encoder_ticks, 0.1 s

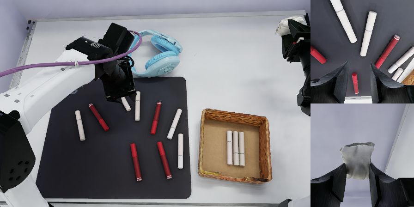R joints -15 99 49 46 -11 89, 501 -362 217, 100 -6 -7, -7 0 -100, 37. L joints -28 110 90 -54 -3 -40, 351 107 92, 26 -8 -96, 20 -97 14, 34. Camera 10 -17 737, 44 5 -89, 2 -100 -4
1879,3175,2610,2568,1923,3066,37,1732,3299,3076,1430,2017,1597,34

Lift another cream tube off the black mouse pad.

1879,3175,2610,2568,1923,3066,0,1849,3204,2930,1458,2000,1687,34
